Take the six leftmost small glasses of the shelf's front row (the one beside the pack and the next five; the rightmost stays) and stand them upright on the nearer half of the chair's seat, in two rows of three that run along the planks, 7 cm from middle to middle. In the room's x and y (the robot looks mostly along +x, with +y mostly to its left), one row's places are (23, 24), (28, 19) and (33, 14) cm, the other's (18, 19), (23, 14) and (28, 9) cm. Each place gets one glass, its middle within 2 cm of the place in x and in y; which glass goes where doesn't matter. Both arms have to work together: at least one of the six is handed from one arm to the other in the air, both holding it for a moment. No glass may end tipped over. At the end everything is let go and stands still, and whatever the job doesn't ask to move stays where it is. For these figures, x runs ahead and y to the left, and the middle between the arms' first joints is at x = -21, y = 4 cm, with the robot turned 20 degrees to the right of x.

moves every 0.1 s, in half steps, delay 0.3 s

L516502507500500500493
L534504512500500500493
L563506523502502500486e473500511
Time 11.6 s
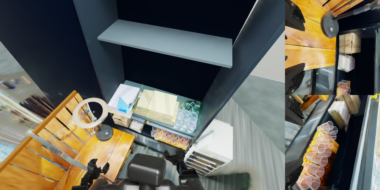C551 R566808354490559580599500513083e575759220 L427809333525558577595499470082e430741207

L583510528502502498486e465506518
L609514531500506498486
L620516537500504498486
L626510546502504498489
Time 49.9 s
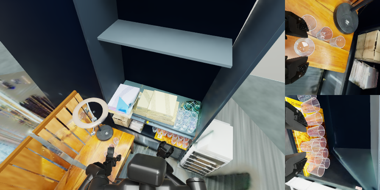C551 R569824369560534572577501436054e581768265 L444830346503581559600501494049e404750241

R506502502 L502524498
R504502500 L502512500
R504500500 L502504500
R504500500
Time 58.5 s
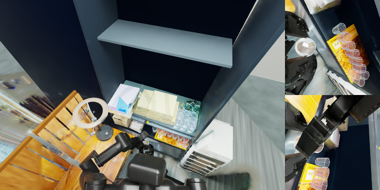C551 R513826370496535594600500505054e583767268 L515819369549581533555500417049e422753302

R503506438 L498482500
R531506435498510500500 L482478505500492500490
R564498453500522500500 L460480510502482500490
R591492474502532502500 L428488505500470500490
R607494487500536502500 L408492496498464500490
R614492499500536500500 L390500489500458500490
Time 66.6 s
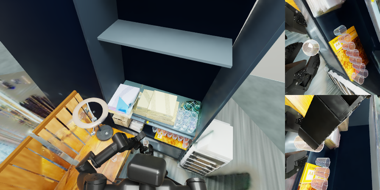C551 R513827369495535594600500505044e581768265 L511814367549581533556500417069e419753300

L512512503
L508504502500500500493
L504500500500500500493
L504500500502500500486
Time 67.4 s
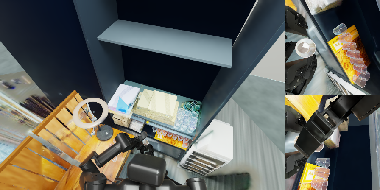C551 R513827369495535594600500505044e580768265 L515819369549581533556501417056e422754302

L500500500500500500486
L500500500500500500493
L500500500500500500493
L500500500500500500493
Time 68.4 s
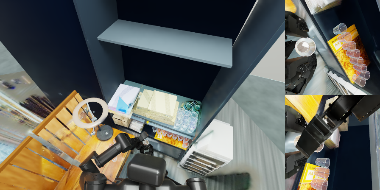C551 R513827369495535594600500505044e580768265 L515819369549581533555501417049e422754301

hold
hold
hold
hold
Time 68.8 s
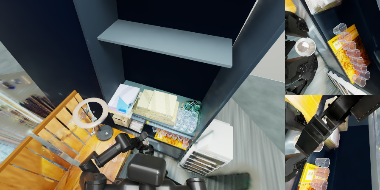C551 R513826370495534594600500505054e581768264 L515819369549581533555501417049e422754301

R501504468 L500490500
R503506438 L500482500
R507508430 L486478505500492498490
R510502444 L469478513500484498490
R524496457 L439486513500472500490
R532496461 L419490514500464500490
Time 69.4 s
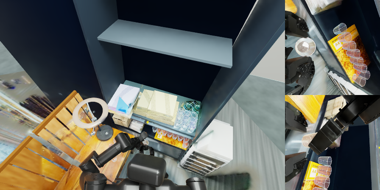C551 R514827360495534594600500505054e583768260 L514816369548581534557501418049e422755300

R531496473 L403498510498458500490
R523496483 L395504509498454498490
R510496492 L393514509498454498490
R504498498 L398520507500454498490
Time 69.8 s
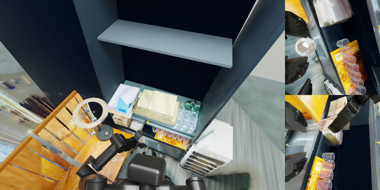C551 R520827353495534594600500505054e589766256 L499814372538581545575501434049e420758291

L402528506500454498490
L404538502498454498490
L416546502498456498490
L426550501498460498490
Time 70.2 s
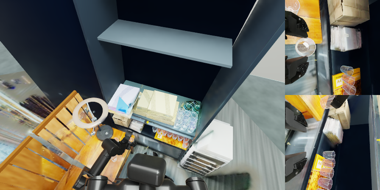C551 R522827352495534594600500505054e591765255 L477818375521581555593501463049e419762278

L446552500498470500490
L460554500500476500490
L480546499500486500490
L492542496
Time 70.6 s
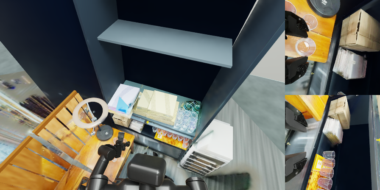C551 R522826352495534594600500505054e591765255 L461828376505581558599501490049e422765269

L500530500
L502526498
L502512500
hold
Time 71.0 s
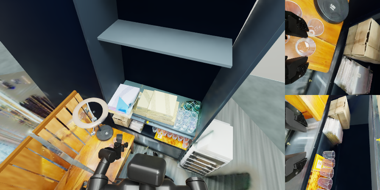C551 R522826352495534594600500505054e591765255 L458836376502581559600501496049e424766267

hold
hold
L502502500500502500514
L502502500500502500513
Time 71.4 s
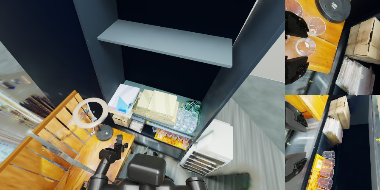C551 R522826352495534594600500505054e591765255 L458837376502581559600501496049e424766267

L500500500500500500510
L496498502
hold
hold
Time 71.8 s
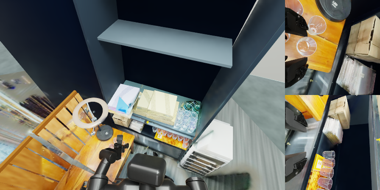C551 R522826352495534594600500505054e591765255 L459838375502581558600500496060e424766267

hold
L499478488
L499458474
L500448464
L498444458
L498442456
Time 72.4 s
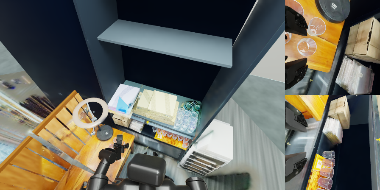C551 R522826352495534594600500505054e591765255 L459833373502581559600500496061e423766264

L496444456
L498456466
L499468474
L503484486
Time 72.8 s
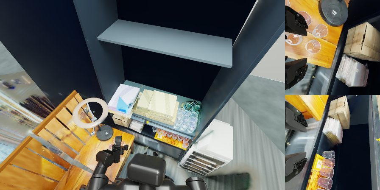C551 R522826352495534594600500505054e591765255 L458821365502581559600501496061e422765258

L502496494
L502502496
L502502496
hold
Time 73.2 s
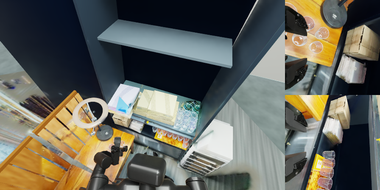C551 R522826352495534594600500505054e591765255 L458817362502581559600501496061e421764255

hold
hold
hold
hold
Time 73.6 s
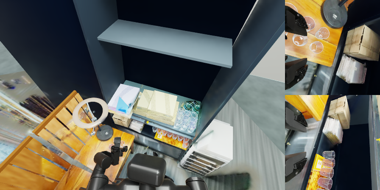C551 R522826352495534594600500505054e591765255 L458817362502581559600501496061e421764255

hold
hold
hold
hold
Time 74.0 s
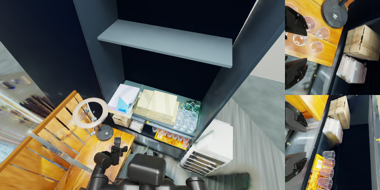C551 R522826352495534594600500505054e591765255 L458817362502581559600501496061e421764255

hold
hold
hold
hold
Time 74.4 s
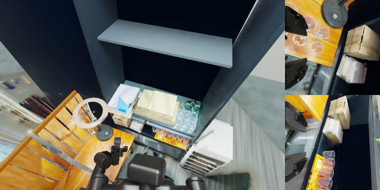C551 R522826352495534594600500505054e591765255 L458817362502581559600501496061e421764255

done
